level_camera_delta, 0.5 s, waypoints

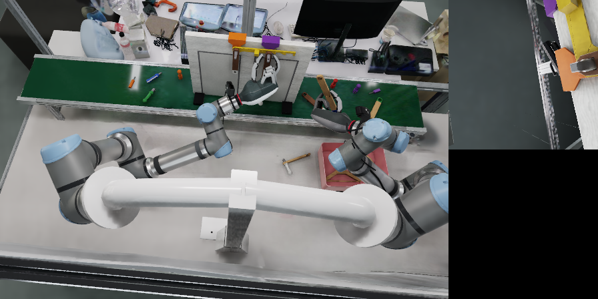R 435 1136 748, 24 24 94, -86 50 10, 25, tips -36 109 199, -34 150 201, -24 122 123, -46 121 109, -64 115 91. L 184 1052 870, 10 -42 90, 99 1 -11, 40, tips 40 103 198, 36 157 200, 26 121 119, 47 120 105, 66 113 87. Camera 1623, 0 92 40, 100 0 0

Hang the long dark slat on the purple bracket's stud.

R500500500500500500475t500500500i500499500l500500500 L495501463500500500509t500500500i500500500
